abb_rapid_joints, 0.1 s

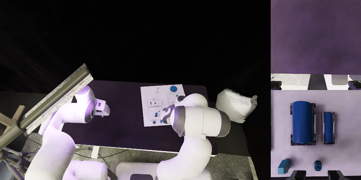R joints -7 14 -1 -151 -2 165 35, 419 -312 60, -1 -1 -100, 7 -100 1, 27. L joints -1 -39 0 -159 1 120 46, 328 243 305, 0 1 -100, -5 -100 -1, 78. Camera -102 -42 1215, 56 3 -83, 2 -100 -3
T_ROB_R: MoveAbsJ [-7.0,14.1,-1.2,-150.8,-2.2,164.8,34.8], vmax, fine, tool0;
T_ROB_R: g_MoveTo 26.7;
T_ROB_L: MoveAbsJ [-0.9,-38.9,-0.4,-158.6,0.7,119.6,45.9], vmax, fine, tool0;
T_ROB_L: g_MoveTo 78.0;

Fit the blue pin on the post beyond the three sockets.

T_ROB_R: MoveAbsJ [-8.9,15.1,0.2,-151.6,-0.6,167.2,32.2], vmax, fine, tool0;
T_ROB_R: g_MoveTo 26.8;
